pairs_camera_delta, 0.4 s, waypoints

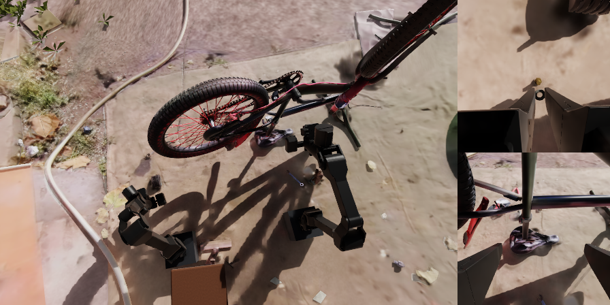R 308 -77 935, -14 -47 87, 98 -18 6, 86. L -419 280 1183, -7 20 98, 93 -35 14, 8. Camera 1237, 0 -35 -94

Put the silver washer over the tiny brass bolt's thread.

R: position x=+0 y=+0 z=+0 rotation rx=+0.0 ry=+0.0 rz=+0.0 | L: position x=-4 y=-9 z=+7 rotation rx=-0.3 ry=-0.2 rz=+0.1 grip=-4
